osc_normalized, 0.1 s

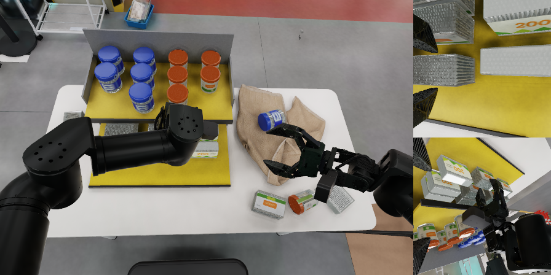R 437 -199 237, 44 82 -36, 54 8 84, 93. L 487 93 74, 1 26 -97, -100 -1 -1, 54. Camera 149 -2 866, 44 -6 -89, -2 -100 6

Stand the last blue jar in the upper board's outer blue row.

[0.000, 0.000, 0.000, 0.000, 0.000, 0.000, -0.97, 0.001, 0.008, -0.010, 0.000, 0.000, 0.000, -0.29]
